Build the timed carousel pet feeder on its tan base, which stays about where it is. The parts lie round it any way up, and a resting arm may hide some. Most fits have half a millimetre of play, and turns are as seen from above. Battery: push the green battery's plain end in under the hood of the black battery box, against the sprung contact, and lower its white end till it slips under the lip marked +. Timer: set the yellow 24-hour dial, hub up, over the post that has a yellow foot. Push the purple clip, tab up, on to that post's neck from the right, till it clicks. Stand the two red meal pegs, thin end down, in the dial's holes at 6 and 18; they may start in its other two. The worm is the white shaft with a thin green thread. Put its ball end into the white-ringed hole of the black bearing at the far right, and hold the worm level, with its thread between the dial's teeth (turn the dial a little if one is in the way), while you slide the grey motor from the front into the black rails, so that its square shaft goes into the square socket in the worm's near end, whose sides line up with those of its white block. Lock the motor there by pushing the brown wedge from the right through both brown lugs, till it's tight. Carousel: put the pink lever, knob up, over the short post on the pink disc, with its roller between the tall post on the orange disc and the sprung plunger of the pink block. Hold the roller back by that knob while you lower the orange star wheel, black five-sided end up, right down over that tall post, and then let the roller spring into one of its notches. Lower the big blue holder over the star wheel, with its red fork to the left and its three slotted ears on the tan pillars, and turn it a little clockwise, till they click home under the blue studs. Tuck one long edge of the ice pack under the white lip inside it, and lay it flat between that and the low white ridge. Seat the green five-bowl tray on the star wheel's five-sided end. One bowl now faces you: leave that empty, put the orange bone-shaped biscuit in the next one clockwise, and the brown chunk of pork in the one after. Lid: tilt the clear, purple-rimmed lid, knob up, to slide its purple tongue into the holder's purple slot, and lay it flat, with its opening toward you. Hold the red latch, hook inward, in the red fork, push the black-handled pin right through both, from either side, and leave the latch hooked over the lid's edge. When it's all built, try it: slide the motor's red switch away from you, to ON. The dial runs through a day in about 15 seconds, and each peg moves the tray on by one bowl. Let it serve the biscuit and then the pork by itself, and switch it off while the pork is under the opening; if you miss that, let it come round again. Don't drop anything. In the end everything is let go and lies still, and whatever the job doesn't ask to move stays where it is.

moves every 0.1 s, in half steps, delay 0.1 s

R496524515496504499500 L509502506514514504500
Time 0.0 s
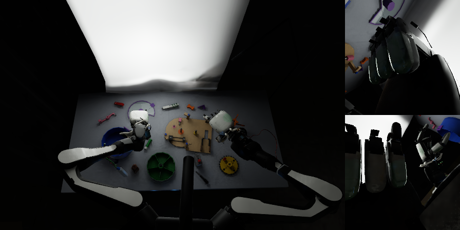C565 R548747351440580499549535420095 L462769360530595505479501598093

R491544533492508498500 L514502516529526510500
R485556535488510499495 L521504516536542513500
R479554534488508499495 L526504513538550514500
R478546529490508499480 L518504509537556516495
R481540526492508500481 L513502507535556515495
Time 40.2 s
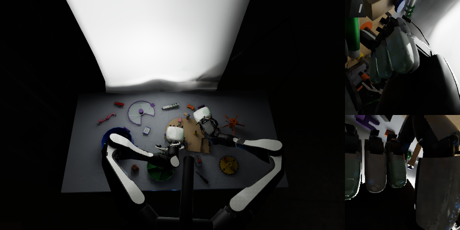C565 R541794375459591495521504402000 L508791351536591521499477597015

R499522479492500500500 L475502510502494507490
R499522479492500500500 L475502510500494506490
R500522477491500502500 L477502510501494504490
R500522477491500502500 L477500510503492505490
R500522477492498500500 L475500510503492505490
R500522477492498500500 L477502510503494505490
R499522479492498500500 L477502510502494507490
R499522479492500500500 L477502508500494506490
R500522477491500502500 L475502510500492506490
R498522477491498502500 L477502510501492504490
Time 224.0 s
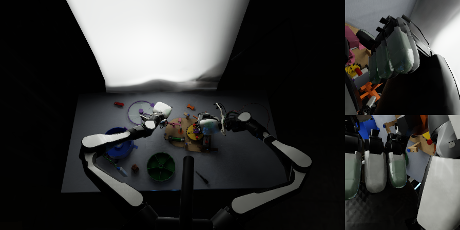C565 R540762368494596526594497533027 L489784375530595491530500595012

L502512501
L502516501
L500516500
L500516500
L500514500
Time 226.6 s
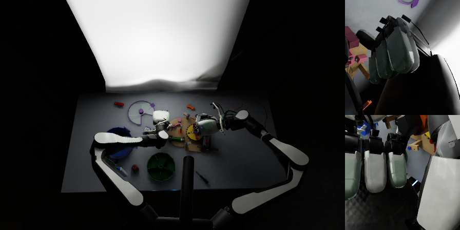C565 R534762367490596525589497546027 L489790370530595505485499599012

R423496488499460504490
R422496490499458504490
R428500491499466502490
R436504493499476502490
R450504493499484502490
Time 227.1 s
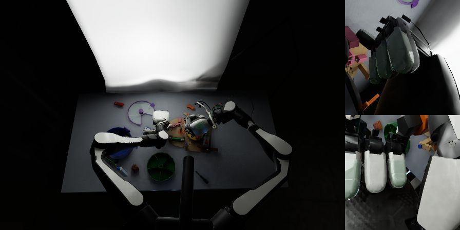C565 R519762365482596520572499569027 L489790370531595505484499599012

R462506494500490500490
R470508496
R474508497
R478508498
R488506499
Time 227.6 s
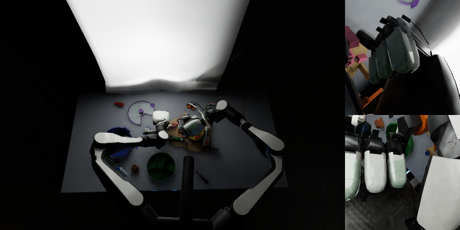C565 R512763364481596520569499573027 L489790370531595505484499599012

R492510498
R494514498
R494518498
R494518498
R496512499
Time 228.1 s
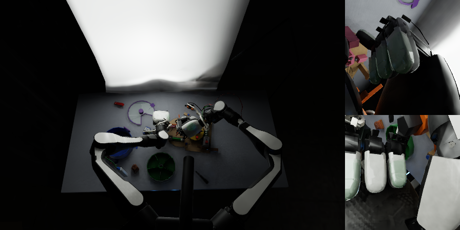C565 R510765364481596520569499573027 L488790370531595505484499599012

R498506499
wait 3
R502504499
R506508500
R504506499
R504504499
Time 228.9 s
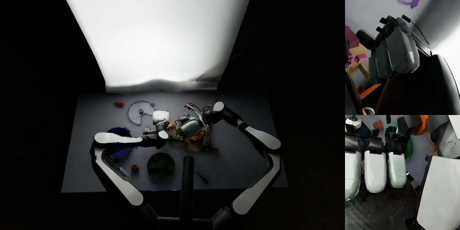C565 R510767364481596520569499573027 L488790370531595505484500599012

hold
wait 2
R502506501
R502510501
R502516501
R500518500
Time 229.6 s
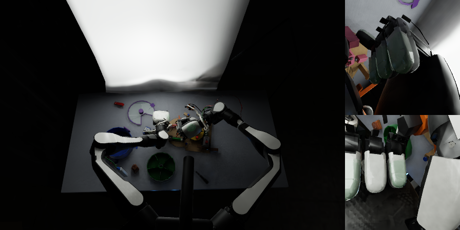C565 R510768364481596520569499573027 L488791370531595505484500599012

R498514499
R500514500
R502516501
R502516501
R502516501
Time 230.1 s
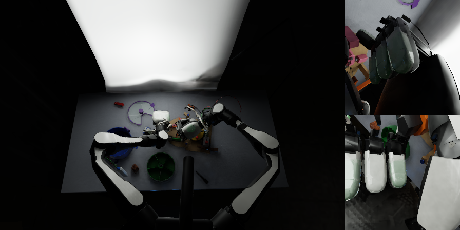C565 R510771364481596520569499573027 L488791370531595505484500599012

R502518501
R500520500
R500520500
R502518501
R502518501
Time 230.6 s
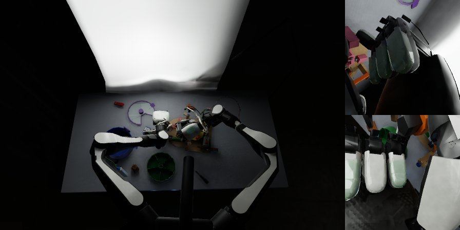C565 R510775364481596520569499573027 L488791370531595505484500599012

R502518501
R502520501
R502520501
R500520500
R502518501
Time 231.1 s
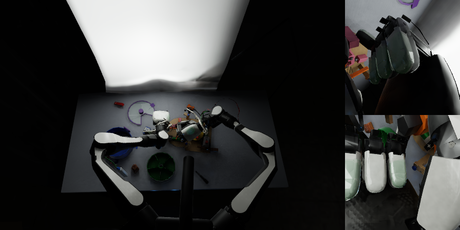C565 R510779364481596520569499573027 L488791370531595505484500599012

R502518501
R500514500
R500508500
R502504501
hold
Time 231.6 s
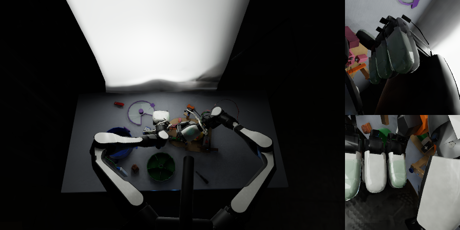C565 R510781364481596519569499573027 L488791370531595505484500599012

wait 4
R500502500500500500515
R500502500500500500515
R500502500500500500511
R501500498500498500507
R501500498500498500506
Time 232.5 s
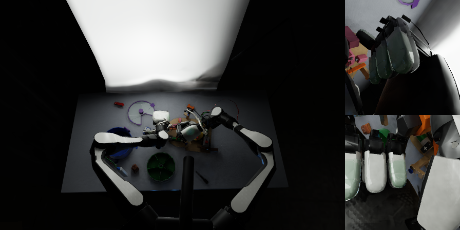C565 R510781364481596520569499572031 L488791370531595505484500599012

R500498500500500500506
R498498499499500502505
R499498498499500502505
R501500498498498499505
R501500498498498499505
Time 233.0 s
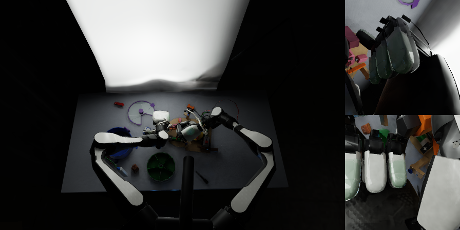C565 R510781364480596519569499573032 L488791370531595505484500599012

hold
hold
hold
R499478498 L499500502500504500492
R498464499 L499500504500506500492
R498456501 L499500504500508500492
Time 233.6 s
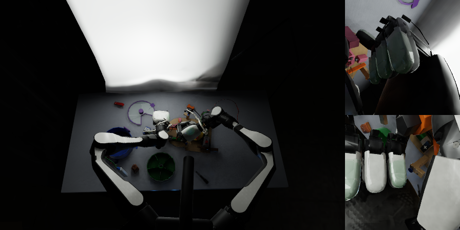C565 R510779363481597518568500573032 L488791370531595505486500599012

R501466502 L499500504
R504474501 L499500504500506500492
R504476501 L499500504500506500492
R502476501
R502478501 L501500504500506500492
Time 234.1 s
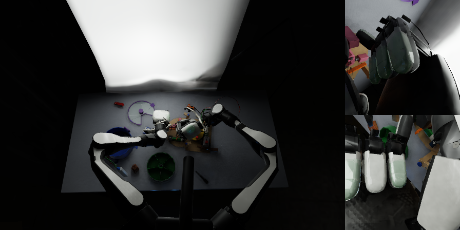C565 R510773364480596518569500573032 L488791370531595503490500599012

R502480501 L501500504500506500492
R502484501
R502490501 L499498504502508501492
R502494501 L500498506502512501492
L500500506500514500492
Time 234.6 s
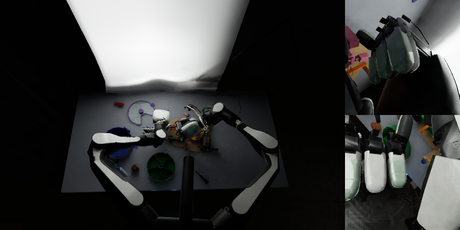C565 R510770364480596519569500573032 L488791371531595502494499600012

L500500506500514500492
L501500504500508500492
hold
hold
hold
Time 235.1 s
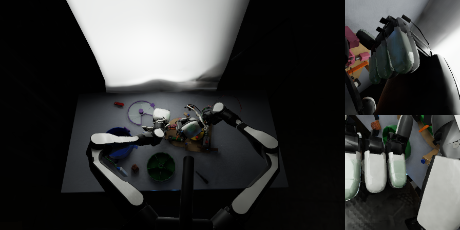C565 R510770364480596519569500573032 L488791372531595500500500600012

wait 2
L498498499500502500515
L496498499500502500515
L499500498500500500512
L500498500501500498507
L504496501501500498506
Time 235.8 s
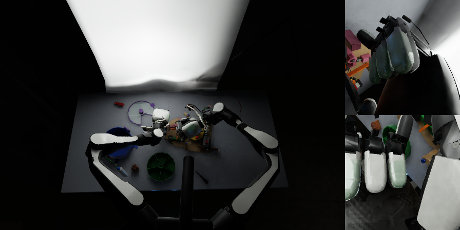C565 R510770364480596519569500573033 L487791371530596499501500600017

L504494501502500499505
L506494502
L508494502
L508494502
L508494502
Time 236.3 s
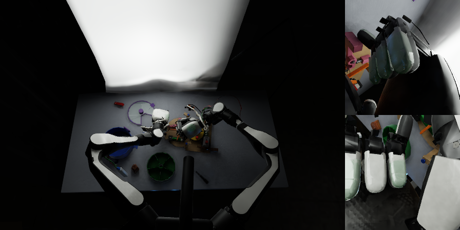C565 R510770364480596519568500573033 L487791371529596500501500600019

L508494502
L508494502
L508494502
L508494502
L506494502
L506494500
L504496499
L506498500
L506498500
L504498501
L504498501
L504498501
L504496501
L504498501
L504498501
L504498501
L504498501
R518486494485510500500 L500470500
R538472489471520501500 L498444499
R568464491461530500500 L478426498502498494500
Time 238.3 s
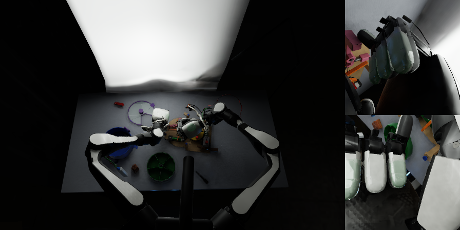C565 R513768362482598509573507568033 L487786372529596500501500600019

R588468496453538498500 L453426496504494493500
R602476504452544496505 L402440487505488497506
R606482507454544494505 L366454475506482502506
R608488507454544492505 L349468460504480509520
R612492507453546492505 L349472454502482515519
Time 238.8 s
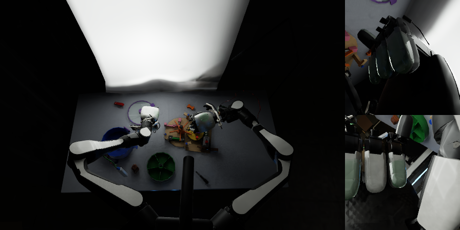C565 R534762360482594472591526531033 L468774366532594505493497600024

R613494509454548492505 L357474446501482521529
R613496509454548492505 L359474440500482525524
R608498507459546491505 L364484435498484532532
R601498508463544492505 L364490433496486538526
R581498507471536492505 L387520442492492539518
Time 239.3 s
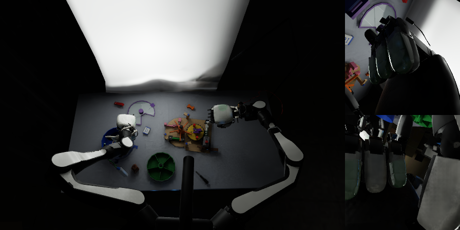C565 R557761360471578445596525485033 L437771352512599506481497598057

R564500507479528494500 L407546451487498540511
R534500503490514497500 L444556471488504530507
R516504502497506497500 L469556486489506520506
R504502501 L488534497494504509505
L494514498
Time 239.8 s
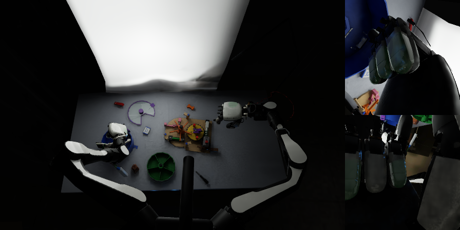C565 R565760361466573441594520471034 L424782345491600497483502598064

hold
L495498503
L495498503
L495498503
L495496503
L495496503
L495498503
L495498503
L495498503
L495498503
L495496503
L495496503
L498498501
L496498501
L496498501
L496498501
L498498501
L498498501
L496498501
L495498503
L497498503
L498498501
L496498501
L494516500
L494532500
L494532498
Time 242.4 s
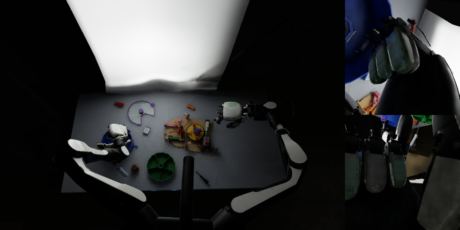C565 R565761361466574441593520470034 L423784345491600497482501598064

L496528499499502502500
L496524501
L494524500
L496520499
L496512501
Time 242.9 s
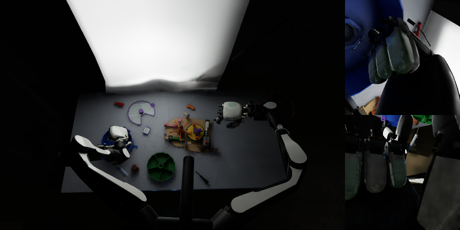C565 R565761361466574441593520470034 L423791344491599496483502598064

L496510501
L493512502
L494514500
L496514501
L496512499
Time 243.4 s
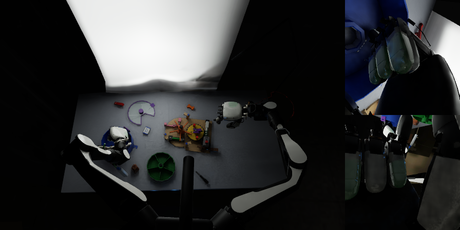C565 R565761361466574441593520470034 L422792345489599498483500599064

L499510498500502500492
L501508496498502499492
L502508494496500499495
L502506492
L502506492
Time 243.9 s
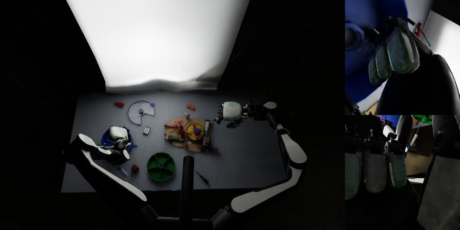C565 R565761361466574441593520470034 L422793346489599500484499599061

L502506492
L502506494
L502506494496500499485
L502506494498500499485
L502506492499498498490
L502506492
hold
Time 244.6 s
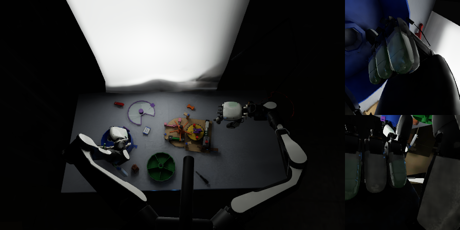C565 R565761361466574441593520470034 L422793345490599499483500599047

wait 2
L501502498498500499483
L501502498498500501483
L501500498499500502488
L501502498500500500488
L501502498500502500488
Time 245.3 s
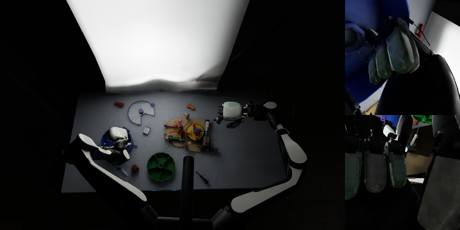C565 R565761361466574441593520470034 L422793345490599498483500599045

hold
hold
hold
hold
L500474500
L500448500
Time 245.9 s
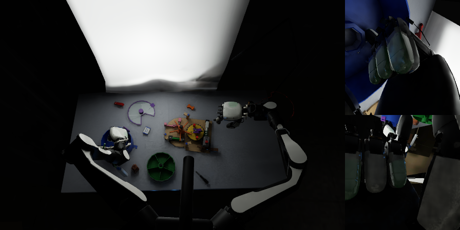C565 R565761361466574441593520470034 L422793344490599497484501599045

L514424508501504502490
L523406525507510506490
L560412539510520503490
L592426543508528500490
L619442542508534494490
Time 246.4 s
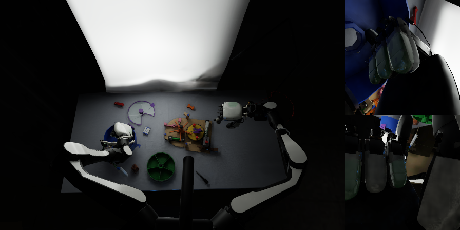C565 R565761361466574441593520470034 L431779346486599496496503600045

L629454538506534491490
L627458537506534491490
L631460538506534491490
L632462539506536491490
L635462537506536491490
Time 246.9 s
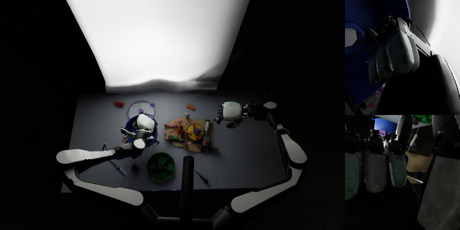C565 R565761361466574441593520470034 L464768355491600503529500596045

L634464539506534493490
L634464539506534493490
L634476535503534495490
L632488533502534499490
L609508524499528502490
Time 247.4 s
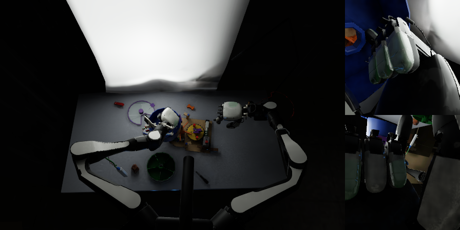C565 R565761361466574441593520470034 L495763361494600506556498583045

L592520520501520504490
L568522516501510502490
L552520516
L528508513
L507498512
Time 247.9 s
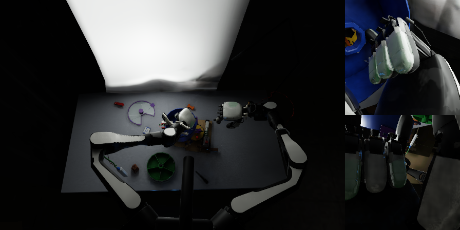C565 R565761361466574441593520470034 L511769362495600504564500577045

L496492514
L494490515506498502490
L494492515
L495490513
L495492513
